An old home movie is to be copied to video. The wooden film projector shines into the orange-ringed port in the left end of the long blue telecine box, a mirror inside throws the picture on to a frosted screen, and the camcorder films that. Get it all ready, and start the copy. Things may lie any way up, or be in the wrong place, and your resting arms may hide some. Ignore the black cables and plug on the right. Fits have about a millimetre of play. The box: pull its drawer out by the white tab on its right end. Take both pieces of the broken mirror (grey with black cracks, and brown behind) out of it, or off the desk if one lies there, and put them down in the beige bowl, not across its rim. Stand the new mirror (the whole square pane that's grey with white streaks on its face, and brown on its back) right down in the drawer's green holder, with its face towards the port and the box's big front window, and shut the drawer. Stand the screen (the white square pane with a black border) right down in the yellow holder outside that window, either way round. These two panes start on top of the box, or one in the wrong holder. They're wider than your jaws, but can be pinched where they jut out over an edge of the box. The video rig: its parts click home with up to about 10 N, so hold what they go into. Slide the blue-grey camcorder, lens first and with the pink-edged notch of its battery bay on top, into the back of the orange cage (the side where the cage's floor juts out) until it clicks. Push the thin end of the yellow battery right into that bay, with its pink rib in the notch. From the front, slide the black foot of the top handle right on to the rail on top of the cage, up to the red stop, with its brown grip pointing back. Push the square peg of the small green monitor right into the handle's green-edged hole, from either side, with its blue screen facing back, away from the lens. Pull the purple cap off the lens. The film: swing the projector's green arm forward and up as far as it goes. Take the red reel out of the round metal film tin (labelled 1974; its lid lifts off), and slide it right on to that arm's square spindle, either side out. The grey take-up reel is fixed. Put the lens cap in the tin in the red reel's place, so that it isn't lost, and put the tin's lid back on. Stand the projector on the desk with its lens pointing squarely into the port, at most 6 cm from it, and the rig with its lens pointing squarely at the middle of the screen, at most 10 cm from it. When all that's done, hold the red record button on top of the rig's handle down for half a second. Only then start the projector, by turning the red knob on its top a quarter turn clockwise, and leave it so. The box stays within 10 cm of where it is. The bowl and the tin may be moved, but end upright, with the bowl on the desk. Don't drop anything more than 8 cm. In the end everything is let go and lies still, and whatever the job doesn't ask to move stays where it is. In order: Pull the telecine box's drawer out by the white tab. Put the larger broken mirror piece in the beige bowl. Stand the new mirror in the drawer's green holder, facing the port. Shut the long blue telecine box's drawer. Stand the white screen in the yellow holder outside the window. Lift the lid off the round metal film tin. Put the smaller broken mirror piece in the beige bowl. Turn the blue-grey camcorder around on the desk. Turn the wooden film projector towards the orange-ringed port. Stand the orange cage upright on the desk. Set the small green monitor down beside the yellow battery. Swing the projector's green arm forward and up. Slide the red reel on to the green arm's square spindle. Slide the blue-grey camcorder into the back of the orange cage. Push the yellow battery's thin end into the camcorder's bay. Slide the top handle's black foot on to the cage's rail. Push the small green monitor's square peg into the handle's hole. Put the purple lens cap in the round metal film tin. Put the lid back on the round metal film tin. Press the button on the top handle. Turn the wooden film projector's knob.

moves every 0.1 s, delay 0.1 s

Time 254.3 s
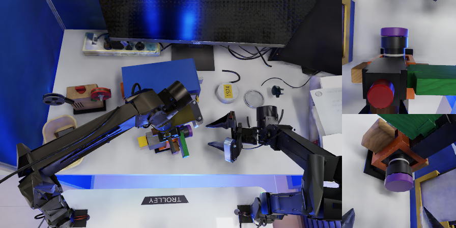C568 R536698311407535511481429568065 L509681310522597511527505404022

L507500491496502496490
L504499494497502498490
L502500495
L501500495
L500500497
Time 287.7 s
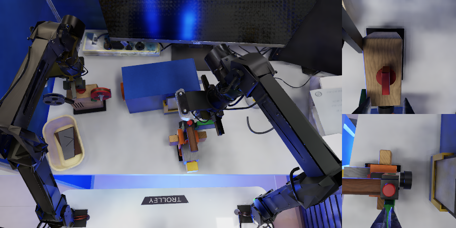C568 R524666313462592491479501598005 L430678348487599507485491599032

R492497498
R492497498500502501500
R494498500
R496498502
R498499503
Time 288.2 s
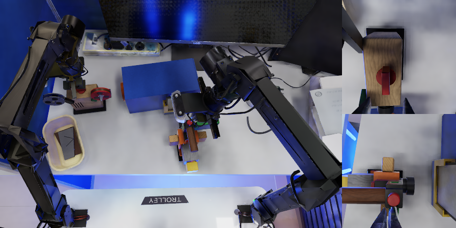C568 R521666311462592491480501598005 L430678348487599507485491599032

R498499503
R498499503
R498500503
R499500502
hold
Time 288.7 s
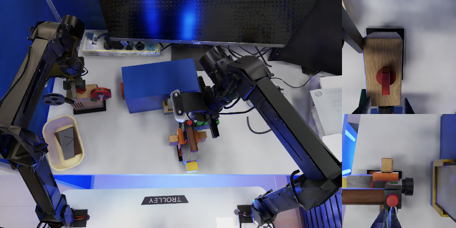C568 R521665312461592492481501598005 L430678348487599507485491599032

hold
hold
R500508500
R499514500
R499515500
R499511500
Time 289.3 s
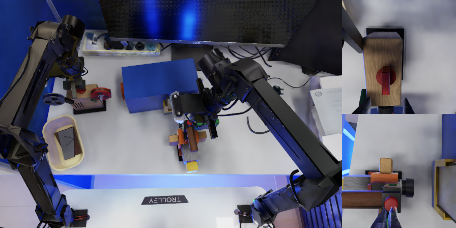C568 R521669312461592491481501598005 L430678348487599507485491599032

R500505500
R501504499
R501505498
R501506498
R500506499
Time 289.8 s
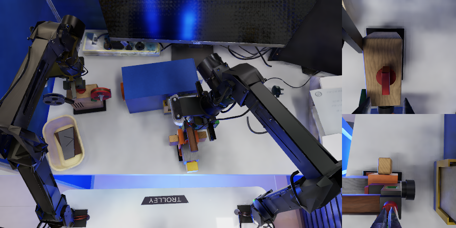C568 R520673312461592492481501598005 L430678348487599507485491599032

R501506498
R502507498
R502505498
R502505498
R502505498
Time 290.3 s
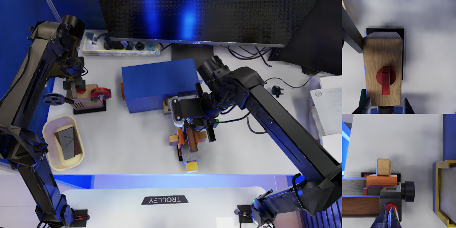C568 R520674312460591493481499598005 L430678348487599507485491599032

R502505498
R502505498
R502505498
R502505498
R502505498
R502505498
R502505498
R502506498
R502508498
R502508498
R502507498
R502507499
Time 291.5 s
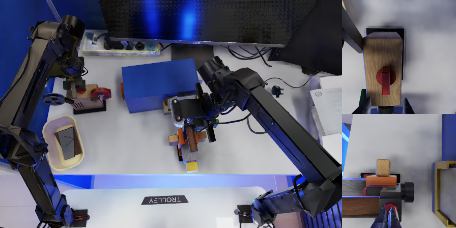C568 R520674312459591494481498598005 L430678348487599507485491599032

R502507498
R502507498
R502507498
R502507498
R502507498
R502508498
R502507498
R502492499499501498500 L498508499497500500500
R503478499 L496517498494500500500
R503474499 L496518497493500500500
R509483497499505500500 L498516497495501500500
R515492496499510500500 L499515498
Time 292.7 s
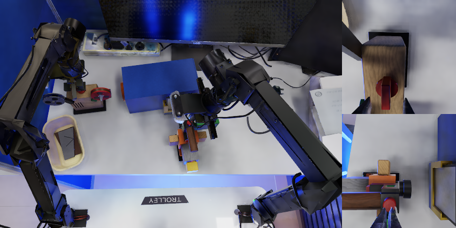C568 R520667312460591494482499598005 L429684347486599501485497599032

R521495495500515501500 L499511500
R525497496501519501500 L499507502
R526499498501521501500 L500503501500500500468
R526500499501521502500 L500501500500500500468
R526500498502521502500 L500501500500500500483
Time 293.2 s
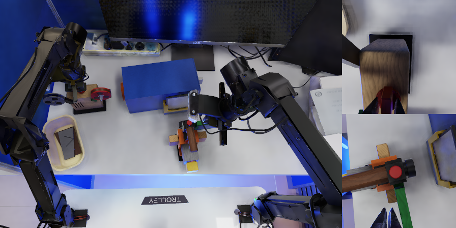C568 R531666310458591504509500600005 L429687347486599499485499599013

R526499498502521502500 L500501500500500500492
R526499499502521501500 L500501500500500500492
R526500499502521501500 L500501500500500500492
R527500498501521502500
R527500498501521502500
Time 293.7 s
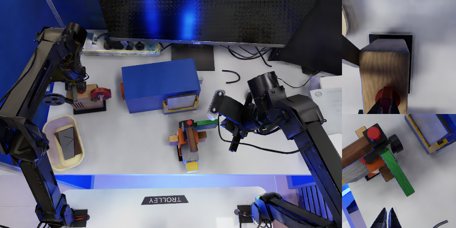C568 R543667308460590519541499591005 L429687347486599499485499599009

R526500498502521501500 L500500500500509500492
R526500498502521501500 L500500500500517500492
R527500498502521501500 L500501500500521500492
R528501498501521502500 L500501501500522500492
R526500499502520501500 L500501501500521500492
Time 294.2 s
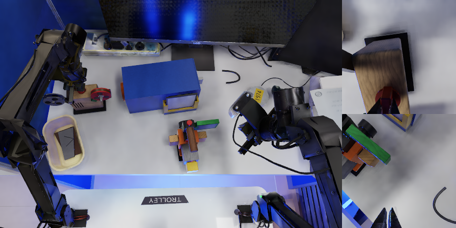C568 R555667306467588533569499572005 L429687347486599502504498600009

R521500499502517501500 L500501500500519500492
R517500499501514501500 L500500500500516500492
R511499500501508500500 L500501500500509500492
R509499500501506500500 L500501500499507500492
R510500500501507500500 L500501500499507500492
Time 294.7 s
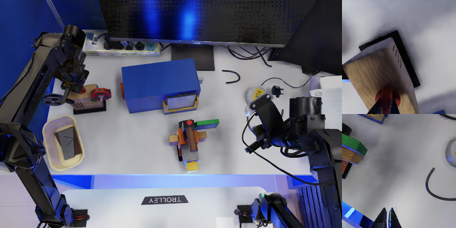C568 R563668306473588540583500556005 L429687348487599506527498596009

R510500499501507500500 L500501500500508500492
R509500500501507500500 L500500500500507500492
R509500500501507500500 L500500500500507500492
R510500500501506500500 L500501500500507500492
R508499501501505500500 L500501500500505500492
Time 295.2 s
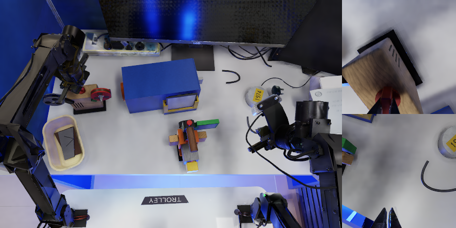C568 R566668305477587543589501546005 L429687348488599507538498593009

R504499501 L500501500499511500492
R501499501 L500501500499518501492
L500501500500522501492
L500501500500523501492
L500500500500523500492
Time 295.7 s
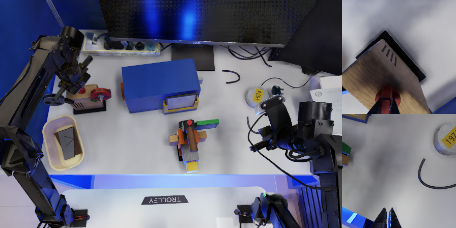C568 R568668305478587544590501544005 L430687348489599510557498582009

L500501500499523500492
L500501500499523501492
L500501499500523501492
L500501499500523501492
L500501500499523501492
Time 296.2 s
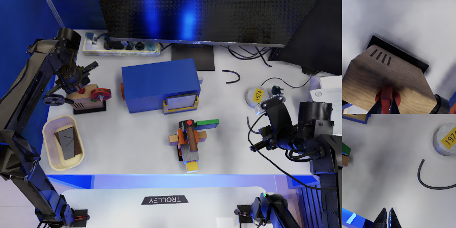C568 R568668306478587544590501543005 L431687349493599514582498557009

L500501500499523501492
L500501499499523500492
L500501499499523500492
L500501499499523500492
L499501498500515500492
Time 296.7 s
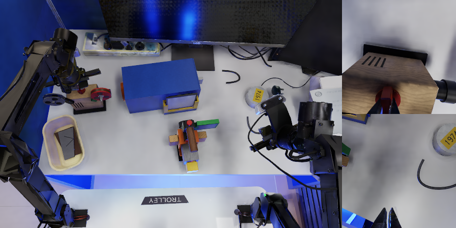C568 R568668306478587544590501543005 L432687349497599515597499525009

L499500498500507500492
hold
hold
hold
hold
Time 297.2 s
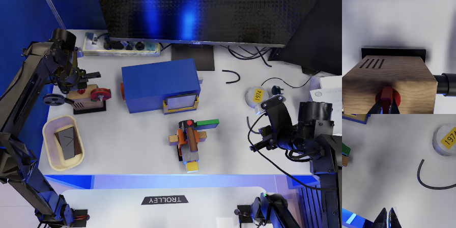C568 R568668306478587544590501543005 L432687349499599516599499515009

hold
hold
L499501499499500500518
L499501499499500500518
L500500500500500500513
L502499502
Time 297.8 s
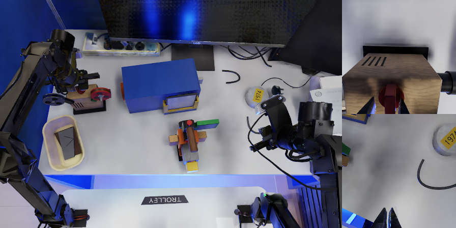C568 R568668306478587544590501543005 L431688348499599514599499516025

L502499502
L501498503
L501498502
L501481499
L501463496
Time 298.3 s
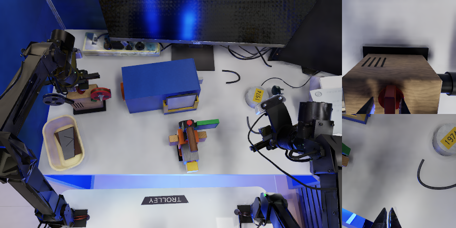C568 R568668306478587544590501543005 L431687348499599514599499516025

L500471494
L500490493
L500501495
L500501498
L500501498
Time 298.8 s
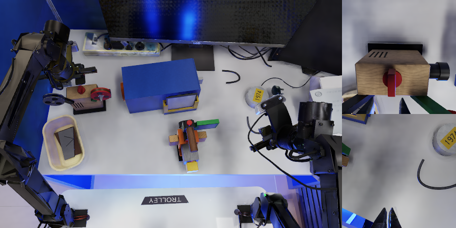C568 R568668306478587544590501543005 L432678347499599516599499515025

hold
hold
hold
hold
hold
R500500500500500500540 L501493498503500500500
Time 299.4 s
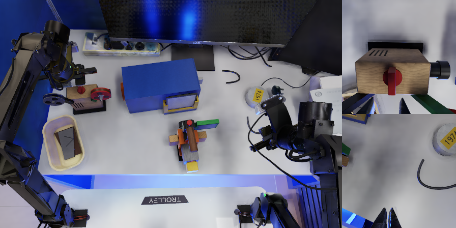C568 R568668306478587544590501543005 L432678347499599515599499515025

R500500500500500499540 L502485495507500500500
R500500500500500500540 L503479494510500499516
R501500500500500500521 L502480497510499499516
R500499500500500500509 L502485499508499499508
L501491500505500500500
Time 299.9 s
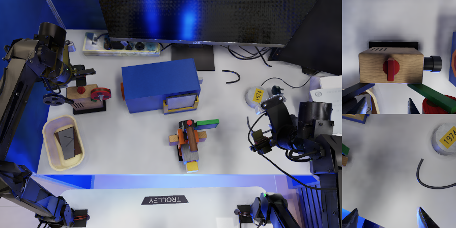C568 R568668306479587544590500543059 L433672344499597524599497515040

L501492500505500500519
L501492500505500500519
L501490500506500499511
L501490500506499499500
L501491500505499499500
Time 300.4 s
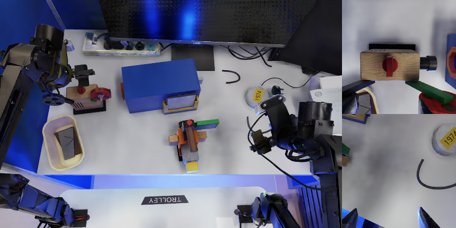C568 R568668306479587544590500543059 L433668343499595530599496515059

L501492500505500500500
L501495501503500500500
L501496502
L500497502
L500497502
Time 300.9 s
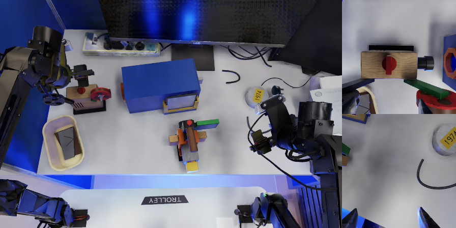C568 R568668306478587544590500543059 L434666343500594533599495515060

L500498502
L500498502
L500498502
L500498502
hold
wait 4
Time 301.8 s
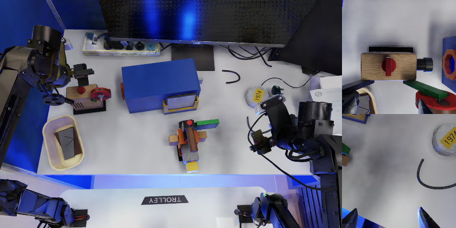C568 R568668306478587544590500543059 L434666343500594534599495515060

hold
hold
hold
hold
hold
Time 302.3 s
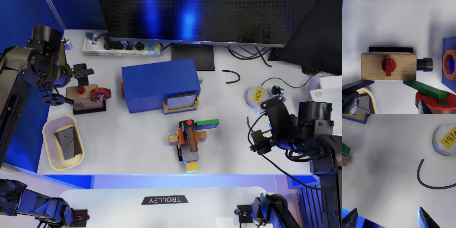C568 R568668306478587544590500543059 L434666343500594534599495515060

hold
hold
hold
hold
hold
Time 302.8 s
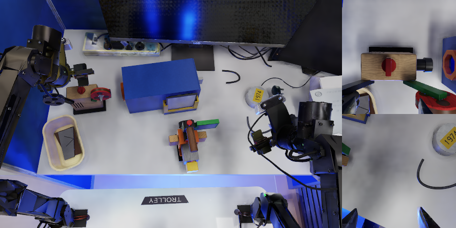C568 R568668306478587544590500543059 L434666343500594534599495515060

done
